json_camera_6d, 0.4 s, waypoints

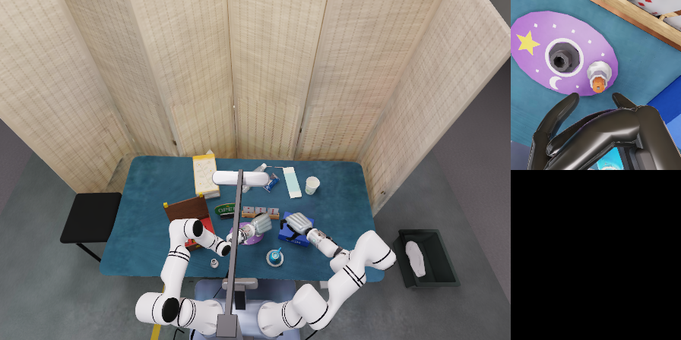R 134 287 1259, -67 61 42, -46 -78 42, 42, tips -24 99 118, -42 131 139, -43 79 93, -54 79 74, -68 84 61. L 15 278 1385, -8 53 84, 92 -28 27, 33, tips 32 93 120, 53 123 136, 49 78 87, 63 78 74, 72 83 55. Camera 1402, 2 -56 -83
{"right": {"position": [0.134, 0.287, 1.259], "rotation": [-0.587, -0.093, -0.804, -0.456, -0.783, 0.423], "gripper": 0.042, "thumb": [-0.024, 0.099, 0.118], "index": [-0.042, 0.131, 0.139], "middle": [-0.043, 0.079, 0.093], "ring": [-0.054, 0.079, 0.074], "little": [-0.068, 0.084, 0.061]}, "left": {"position": [0.015, 0.278, 1.385], "rotation": [-0.383, -0.796, 0.469, 0.920, -0.284, 0.269], "gripper": 0.033, "thumb": [0.032, 0.093, 0.120], "index": [0.053, 0.123, 0.136], "middle": [0.049, 0.078, 0.087], "ring": [0.063, 0.078, 0.074], "little": [0.072, 0.083, 0.055]}}

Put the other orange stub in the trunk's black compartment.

{"right": {"position": [0.134, 0.287, 1.259], "rotation": [-0.588, -0.091, -0.804, -0.457, -0.782, 0.423], "gripper": 0.048, "thumb": [-0.024, 0.099, 0.118], "index": [-0.042, 0.131, 0.139], "middle": [-0.043, 0.079, 0.093], "ring": [-0.054, 0.079, 0.074], "little": [-0.068, 0.084, 0.061]}, "left": {"position": [0.019, 0.290, 1.401], "rotation": [-0.351, -0.827, 0.440, 0.923, -0.227, 0.309], "gripper": 0.031, "thumb": [0.032, 0.093, 0.120], "index": [0.053, 0.123, 0.136], "middle": [0.049, 0.078, 0.087], "ring": [0.063, 0.078, 0.074], "little": [0.072, 0.083, 0.055]}}
